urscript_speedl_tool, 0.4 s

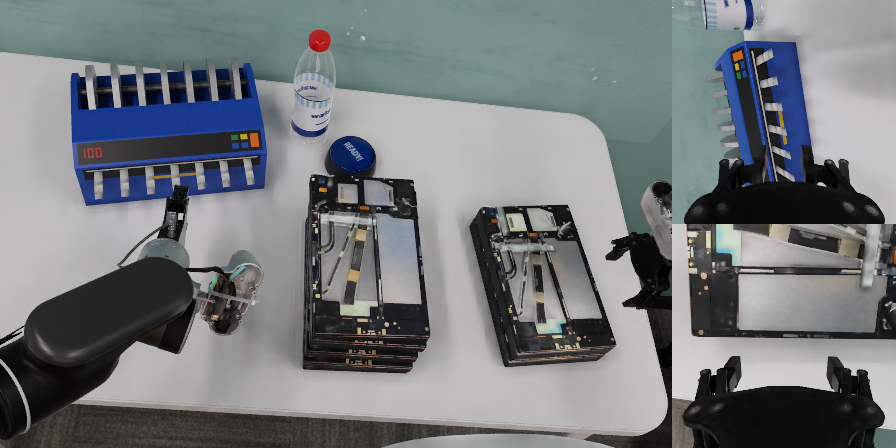R 539 838 465, -20 98 -2, -14 0 99, 70. L -101 792 491, 0 58 82, -5 81 -58, 29. Camera 932, 11 84 53, 99 -13 0

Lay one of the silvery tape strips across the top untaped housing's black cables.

speedl(in_tool([-0.002, 0.000, 0.000, 0.00, 0.01, -0.01]), a=5) # right
rq_move(0) # right
speedl(in_tool([-0.216, 0.068, 0.079, 0.21, -0.35, -0.32]), a=5) # left
rq_move(145) # left
